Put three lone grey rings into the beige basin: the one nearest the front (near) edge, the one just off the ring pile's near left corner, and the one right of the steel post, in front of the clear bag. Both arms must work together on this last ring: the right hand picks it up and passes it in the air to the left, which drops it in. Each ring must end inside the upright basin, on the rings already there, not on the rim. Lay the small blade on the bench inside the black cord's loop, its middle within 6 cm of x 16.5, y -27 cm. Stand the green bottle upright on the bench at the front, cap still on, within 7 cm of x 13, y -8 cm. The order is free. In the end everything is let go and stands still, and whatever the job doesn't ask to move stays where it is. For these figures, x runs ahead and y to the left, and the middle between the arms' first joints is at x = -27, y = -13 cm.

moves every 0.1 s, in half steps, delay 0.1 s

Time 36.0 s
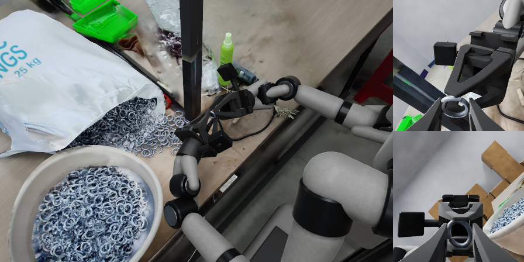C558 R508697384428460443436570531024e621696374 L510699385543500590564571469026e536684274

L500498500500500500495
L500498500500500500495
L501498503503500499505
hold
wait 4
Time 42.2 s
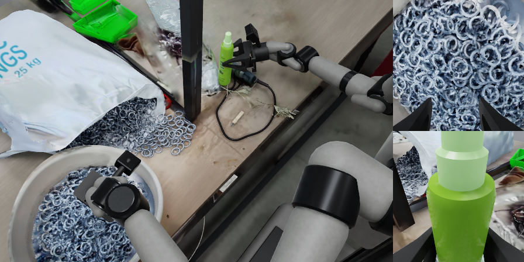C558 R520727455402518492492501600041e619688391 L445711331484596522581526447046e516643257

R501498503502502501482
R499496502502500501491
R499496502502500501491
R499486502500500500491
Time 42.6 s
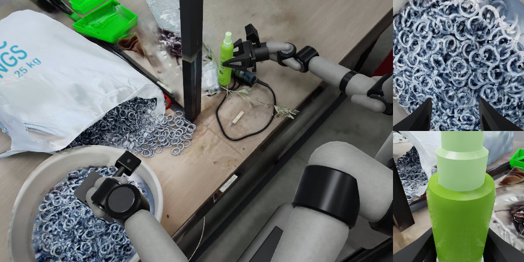C558 R520727455402518492492500600040e619688391 L446711331484596522581525447046e516643256

R499474502
R501458503
R501440507
R499446506
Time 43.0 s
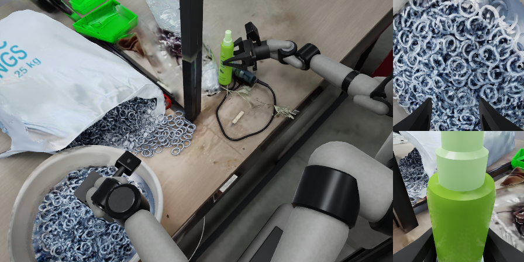C558 R520723454402519491491502600040e621689390 L446711331484596522581525447046e516643256

R500464504
R502484505
R502492505
R502490505
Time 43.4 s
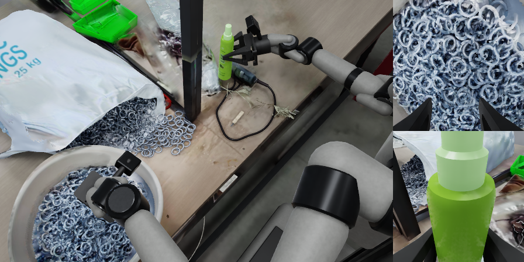C558 R519719454402518491491501600040e623689390 L446711331484596522581525447046e516643256

R499488506
R499488506
R499488506
R499488506
R499488506
R499488506
R499488506
R499488506
R500490504
R500494504
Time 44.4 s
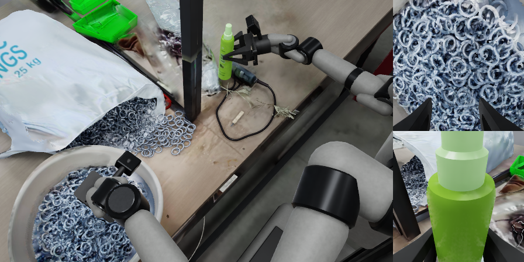C558 R519718454402518491491501600040e623689390 L446711331484596522581525447046e516643256

R501496503
hold
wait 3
R504498484502498501490
R505498467500494500490
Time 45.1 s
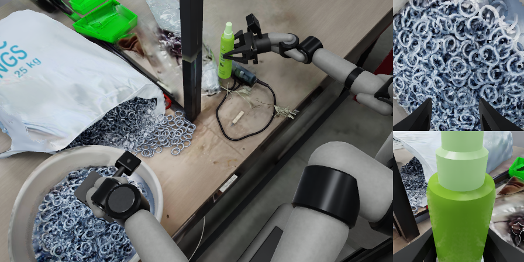C558 R519717454402518491491500600040e624689390 L446711331484596522581525447046e516643256

R513498424500486500490
R522502388499480497490
R517504359496476498490
R515510353497474496490
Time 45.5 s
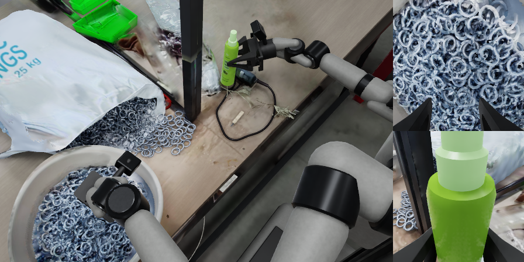C558 R522714440403517483483499598040e632692384 L446711331484596522581525447046e516643256

R502508353498474499490
R489508356499474497490
R473512361499474497490e515500487
R464510366500474500490e502500496
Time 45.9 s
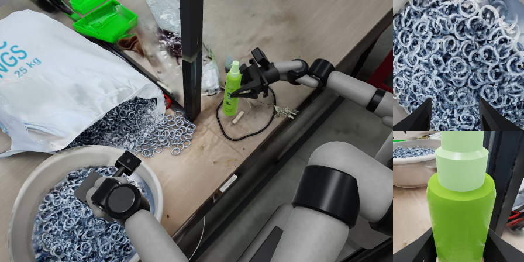C558 R521714411408517466465501594040e640694377 L446711331484596522581525447046e516643256

R460510375503476499490
R454504381502478501490
R462516411502484501490
R471536441500490500490
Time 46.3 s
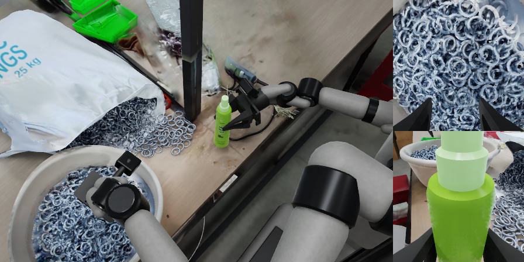C558 R513716386415518451450500587040e639694376 L446711331484596522581525447046e516643256

R484552474
R490550484
R494532490
R495518493
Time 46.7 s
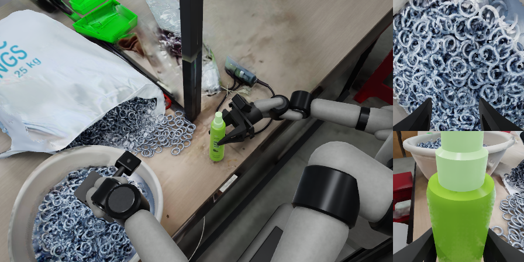C558 R511726381416519449448501586040e634695375 L446711331484596522581525447046e516643256

R496508491
R497506492
R497504492
R499504493
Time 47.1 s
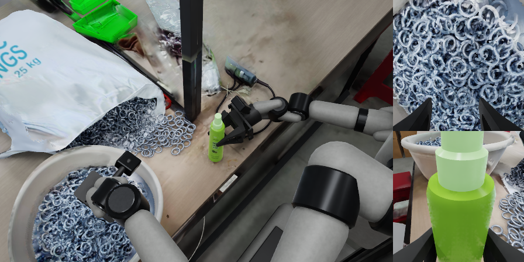C558 R510726381416518449448501586040e634695374 L446711331484596522581525447046e516643256

R499502493
R499502493
R499504493
R499502493
R499502493
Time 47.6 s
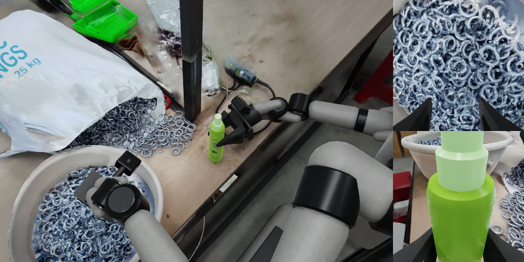C558 R510727381416518449448500586040e633695374 L446711331484596522581525447046e516643256

R499502493
R499502493
R499502493
R499502493
R499502493
R499502493
R499502493500498500536
R498502495499498502536
R499504497500500500527
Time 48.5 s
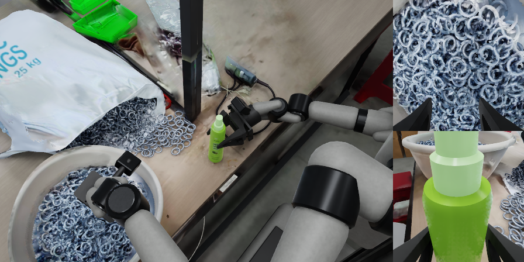C558 R510726381416517449448500585058e633695374 L446711331484596522581525447046e516643256

R503508499501500498507
R513502504
R526498511
R548490524
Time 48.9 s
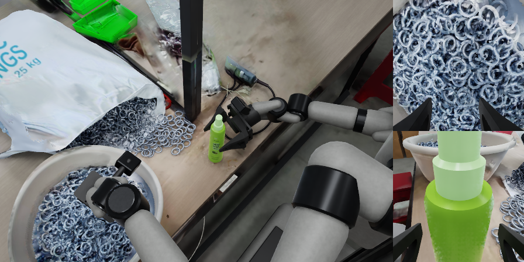C558 R510726381416517448447499585074e634695374 L446711331484596522581525447046e516643256

R568486538
R571486538
R565488530
R548494520
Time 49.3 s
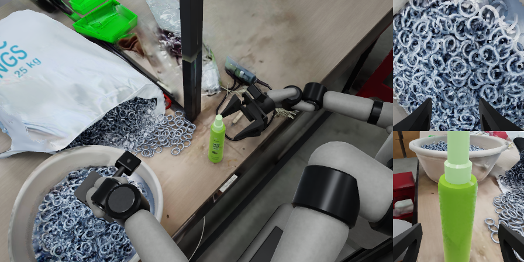C558 R521721388416517449448498585074e643693376 L446711331484596522581525447046e516643256

R534500513
R518506504
R510506503
R506506501
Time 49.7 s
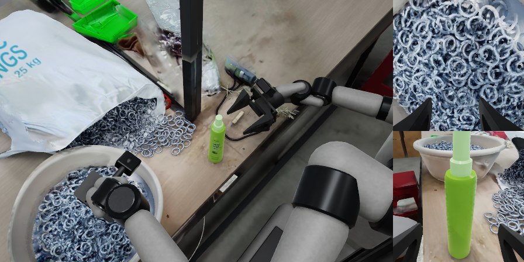C558 R526719390416517448447499585074e647692377 L446711331484596522581525447046e516643256

R506506501
R506506501
R506506501
R504504502
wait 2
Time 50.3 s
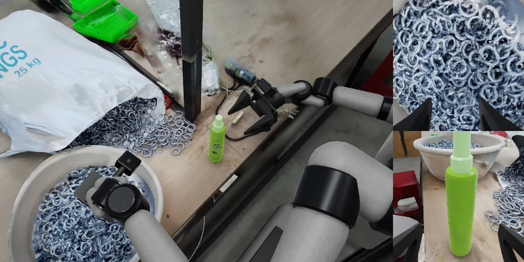C558 R527720390416518448447500585074e647692377 L446711331484596522581525447046e516643256

hold
hold
hold
hold
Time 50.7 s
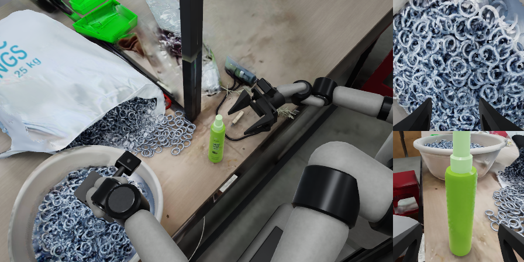C558 R527720390416518448447500585074e647692377 L446711331484596522581525447046e516643256

hold
hold
hold
hold
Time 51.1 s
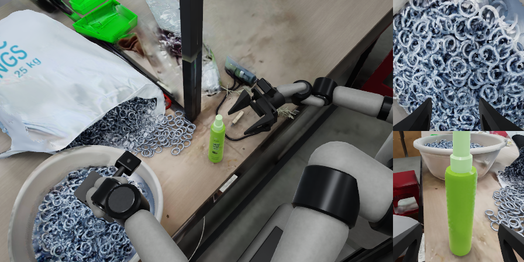C558 R527720390416518448447500585074e647692377 L446711331484596522581525447046e516643256

hold
hold
hold
hold
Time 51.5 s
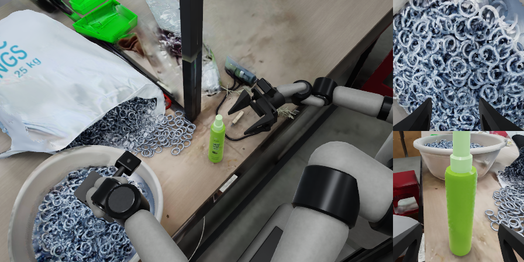C558 R527720390416518448447500585074e647692377 L446711331484596522581525447046e516643256

done
